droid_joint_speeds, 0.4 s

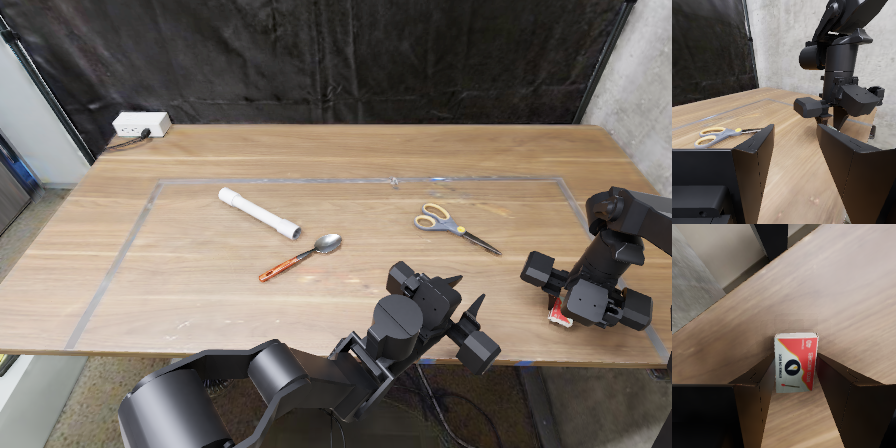R joints -19 122 92 -62 0 -166, 373 -379 28, -3 1 -100, 54 84 -1, 32. L joints -51 119 54 62 0 0, 345 -173 135, 63 -78 -5, -78 -63 -1, 39. Camera 23 19 632, 68 2 -73, 2 -100 -2

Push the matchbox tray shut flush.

[0.00, 0.04, -0.07, 0.10, 0.00, 0.00, 0.71, 0.00, 0.00, 0.00, 0.00, 0.00, 0.00, 0.54]
